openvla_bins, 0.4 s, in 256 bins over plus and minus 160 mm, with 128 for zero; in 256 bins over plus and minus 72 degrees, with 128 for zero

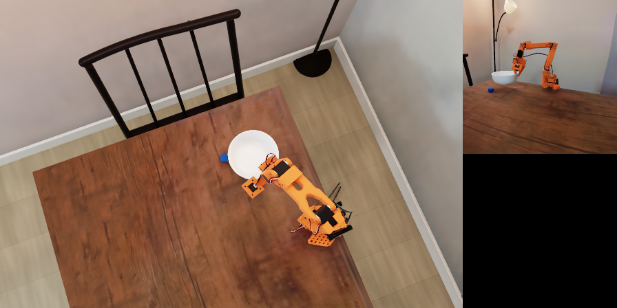R 91 40 1132, -11 9 99, 64 77 0, 5. Camera 1198, 0 -22 -98

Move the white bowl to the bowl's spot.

127 128 128 129 128 128 0
